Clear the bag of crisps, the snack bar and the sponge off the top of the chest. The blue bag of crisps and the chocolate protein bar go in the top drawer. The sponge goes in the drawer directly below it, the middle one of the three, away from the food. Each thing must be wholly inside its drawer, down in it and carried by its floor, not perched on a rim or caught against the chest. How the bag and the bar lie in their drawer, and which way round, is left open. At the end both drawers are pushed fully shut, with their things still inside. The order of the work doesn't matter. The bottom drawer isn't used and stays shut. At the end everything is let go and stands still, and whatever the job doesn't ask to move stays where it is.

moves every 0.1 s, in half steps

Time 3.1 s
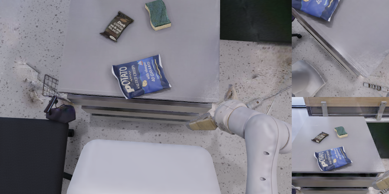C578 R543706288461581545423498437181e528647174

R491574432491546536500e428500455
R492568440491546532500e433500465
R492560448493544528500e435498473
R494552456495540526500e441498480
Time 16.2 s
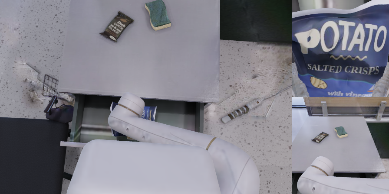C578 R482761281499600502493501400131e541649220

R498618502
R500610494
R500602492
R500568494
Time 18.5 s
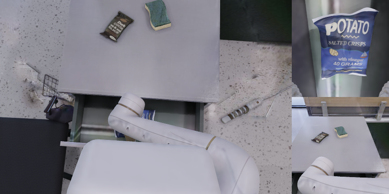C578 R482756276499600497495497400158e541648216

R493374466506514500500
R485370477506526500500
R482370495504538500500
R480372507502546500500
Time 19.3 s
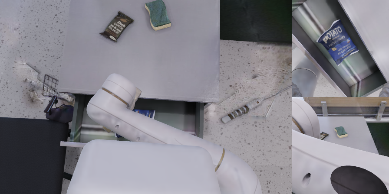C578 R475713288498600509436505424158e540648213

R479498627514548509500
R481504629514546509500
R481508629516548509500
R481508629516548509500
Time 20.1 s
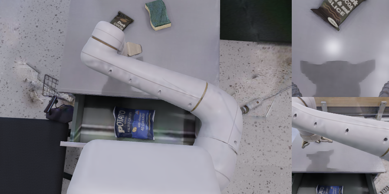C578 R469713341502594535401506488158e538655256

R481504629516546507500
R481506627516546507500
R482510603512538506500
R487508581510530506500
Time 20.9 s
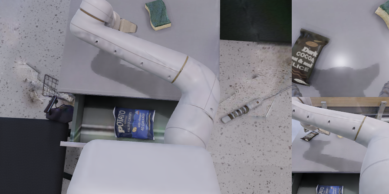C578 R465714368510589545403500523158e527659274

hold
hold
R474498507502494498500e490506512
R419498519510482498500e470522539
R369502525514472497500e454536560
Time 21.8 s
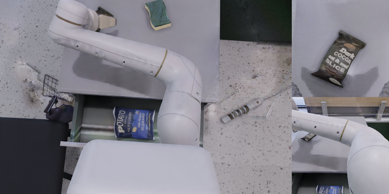C578 R445714372504584554400500509158e520664283

hold
hold
R498520508500500500471
R501540516500500500471
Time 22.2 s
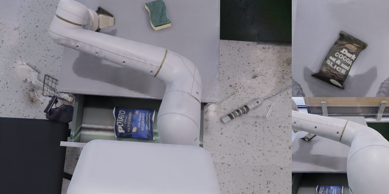C578 R445715373504584554400499508140e520665283

R503556518498500498482
R503558518
R503542514e496500504
R504528510e496494498
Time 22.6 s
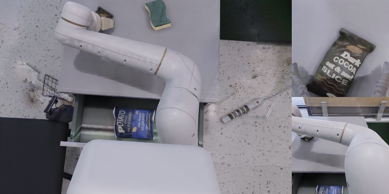C578 R445725376504585553400500508130e519666286

R502506504
hold
hold
hold
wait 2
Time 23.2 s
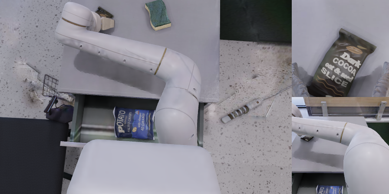C578 R445726377505585553400500508130e519666285

R502502500500500500460
R502502500500500500460
R500500500500500500460
R500500500500500500460
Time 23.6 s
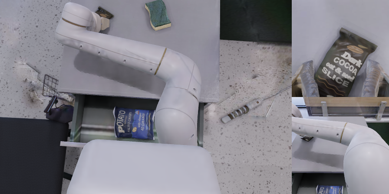C578 R445726377505585553400500508078e519666285

R502500500500500500460
R502500500500500500460
R500500500500500500460
R500498500500500500460e496490492
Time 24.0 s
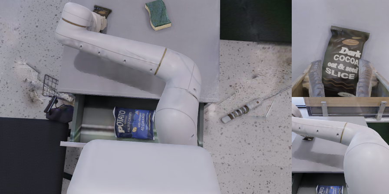C578 R445726376505585553400500508059e519665285

R511464484500500500460e505476474
R521430467
R525412463
R523414465
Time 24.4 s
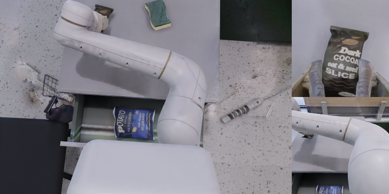C578 R448716371505585553400501509058e521661279

R511448480
R502478494
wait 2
R502500500e502500498
R510500498498496498490e506500496
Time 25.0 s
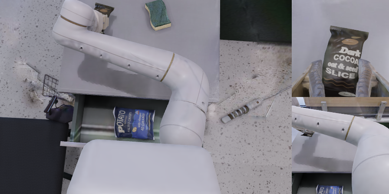C578 R450710369505585553400501508058e523659276

R522500495496494496490e514498491
R534502491496494496490e519496485
R543502486494492494490e525494479
R553502484492488492490e529494475
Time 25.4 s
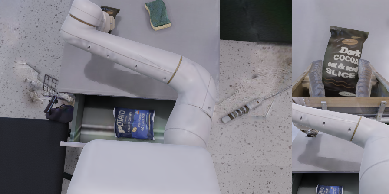C578 R457710366505587549400505502058e527658273

R561502482492486490490e533494471
R569504475490484490490e537492465
R573504469488480490490e538492458
R581502465488480488490e540490454
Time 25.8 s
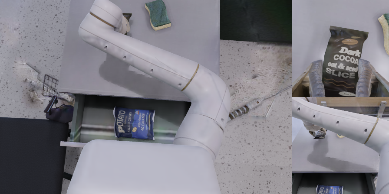C578 R471712361505590543402512487058e534657266

R585502461488478488490e542490448
R586504455486476491490e542490442
R588502449486476493490e540490438
R586502443486474493490e537490432
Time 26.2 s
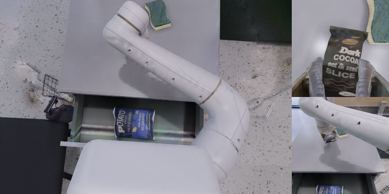C578 R486713353505594535406516470058e541655256

R584502437484472495490e535488429
R583502433484472497490e531488427
R581500431486472497490e527490421
R577500425486470499490e523490419
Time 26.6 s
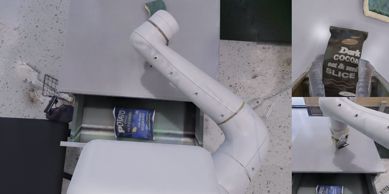C578 R505714337501597522417513445057e548653240

R569500421486470501490e517490415
R567498419488470502490e513490413
R561498418490470504490e507490412
R553498416490470506490e501490412
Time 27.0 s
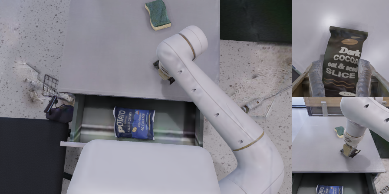C578 R516714322495599514431506428057e550651225

R545498416492470506490e495492416
R541496418494472506490e489492416
R535496419496472508490e485492421
R527496423496472510490e479492423
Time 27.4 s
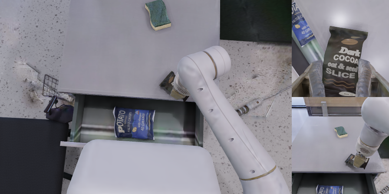C578 R524714303486599506452498412057e548650207

R521496425498474512490e475492429
R519494429500476510490e473494431
R515494433500476510490e469494435
R508496438502476512490e470494443
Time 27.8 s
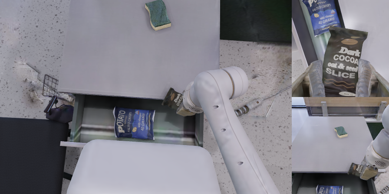C578 R527713289476597502471494405057e543648194

R506496444504480510490e466496445
R504494448504484510490e466498449
R498494454504484510490e468498457
R498496458504484508490e469498463
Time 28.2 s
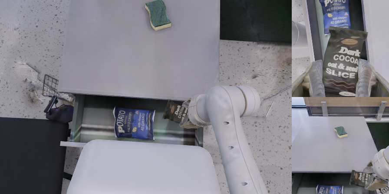C578 R527712279469595501484496401057e536647185

R497496464504486506490e471498467
R495498470504488506490e473498473
R495498474504490506490e475498477
R497498480504494506490e479498481
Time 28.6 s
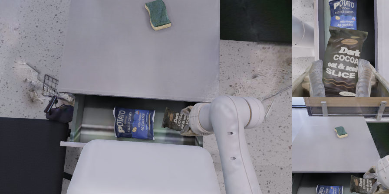C578 R527711273465594501493499400057e532647180

R497498486504496504490e485500487
R500500492e492500492
Re496500498
hold
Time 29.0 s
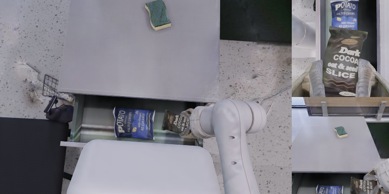C578 R526711272464593502494500400057e530647178

hold
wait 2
R498536502
R498570502
R498604496
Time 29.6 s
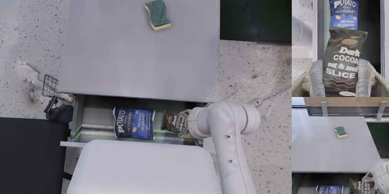C578 R526720272464593503494501400057e530647179

R498620496
R498628494
R498628496
R498628496
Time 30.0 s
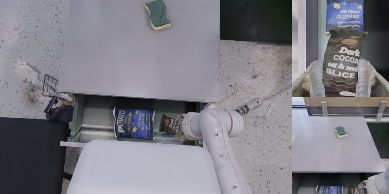C578 R526746273464593503494501400057e535648182

R496628494
R494628494
R494628496
R494612496
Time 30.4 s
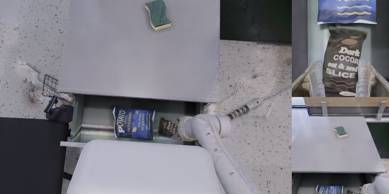C578 R525771273464593503494501400057e546652191

R494596494
R496560496
R498530496
R502510498
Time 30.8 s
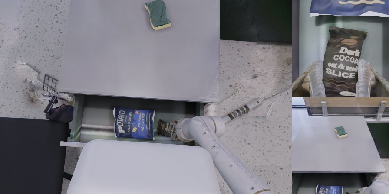C578 R525781272464593502495500400057e553655198

R502506498
hold
hold
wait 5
R500500500500500500529
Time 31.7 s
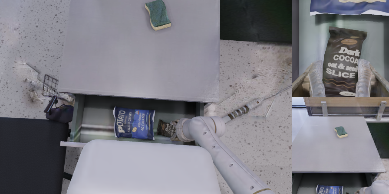C578 R525782272464593502494500400059e553655198

R500500500500500500529
R500500500500500500524
R500500500500500500506
hold
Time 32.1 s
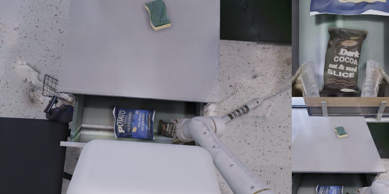C578 R525782272464593502494500400084e553654197

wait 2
R500462500
R500424500
R500386506
R500370504
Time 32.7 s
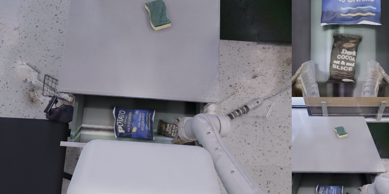C578 R525769271463593501494499400084e547652191

R505372486500508500500
R513382465496520500500
R527430425490540502500
R534472393486554505500
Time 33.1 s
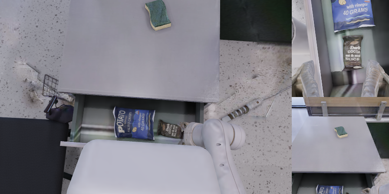C578 R527748261460592503475493403084e527647176

R539494370480560507500
R535496373480560507500
R533510381482558507500
R532522389482554507500
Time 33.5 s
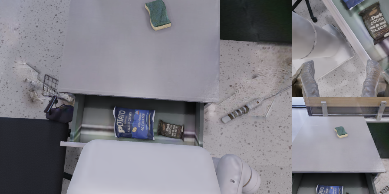C578 R534749236458590508439478423084e509646166

R517554431488532504500
R505582472496512500500
R498584512504502500500
R497572536510500502500
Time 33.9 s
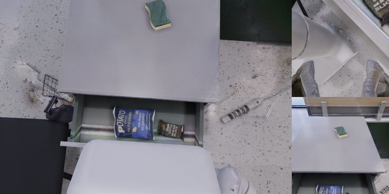C578 R537763232459590512431478431084e512647166

R499540570520498501500
R498514592526498501500
R501498616532498499500
R501494616532498499500
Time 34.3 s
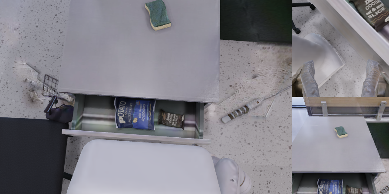C578 R537767250459587528432491428084e523648169

R500496612532498499500
R500496610532498499500
R500496612532498499500
R498496612530500499500
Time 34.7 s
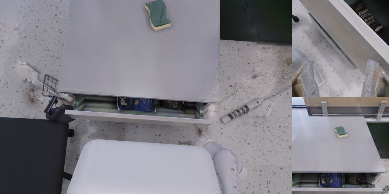C578 R538768271461580546432508428084e534651173

R498496592524500501500
R497494572520498501500
R497498538512498502500
R497496516
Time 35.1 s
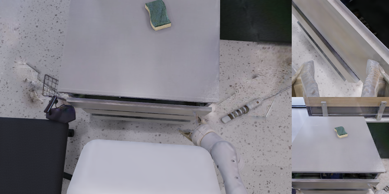C578 R538767283460574554432516429084e542654176

R498496504
R498496504
R498496504
R498496502
R498496502
R498498504
R498498504
R498498502
R498496502
R498496502
R498498502
R498498504
R498498502
R498498502
R498498502
R498498502
R498498502
R498498502
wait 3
R500498506
